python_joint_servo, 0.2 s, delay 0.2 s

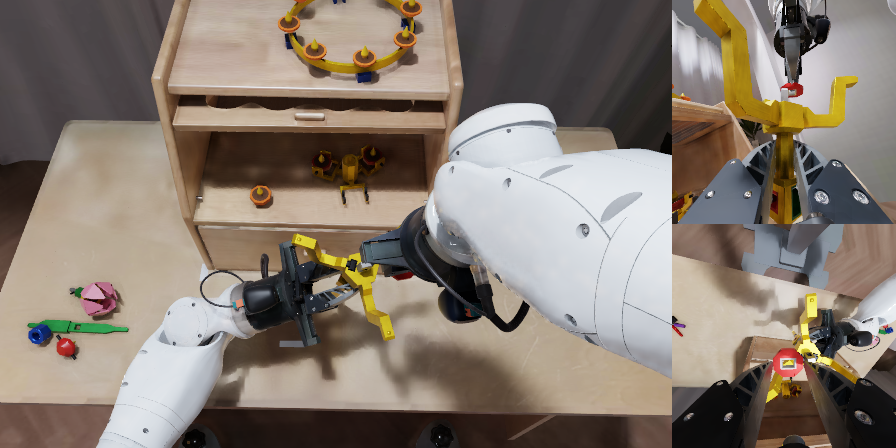R joints 83 -81 -80 -123 -4 -35 2, 371 -127 317, 25 14 -96, -18 98 9, 37. L joints 76 -80 -66 -70 -31 -38 -68, 402 -78 222, 10 -91 41, -93 -24 -29, 18. Camera 94 -45 861, 52 -1 -85, -1 -100 0
right.servo_j([1.445, -1.413, -1.404, -2.153, -0.070, -0.611, 0.028])
right.gripper.move(0.037)
left.servo_j([1.327, -1.396, -1.152, -1.222, -0.539, -0.665, -1.180])
left.gripper.move(0.018)

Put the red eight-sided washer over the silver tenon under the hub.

right.servo_j([1.442, -1.434, -1.344, -2.138, -0.066, -0.611, 0.020])
right.gripper.move(0.000)
left.gripper.move(0.000)
